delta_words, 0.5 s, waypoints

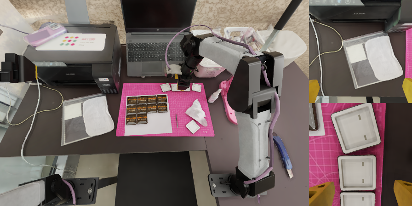R 133 520 409, -25 97 0, -4 -1 100, 64. L -365 250 217, -3 88 47, 100 1 5, 94. Camera 562, 1 88 48, 100 -2 0

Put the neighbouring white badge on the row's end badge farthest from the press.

R left 6 down 21 near 8 tipnear 1 close 1
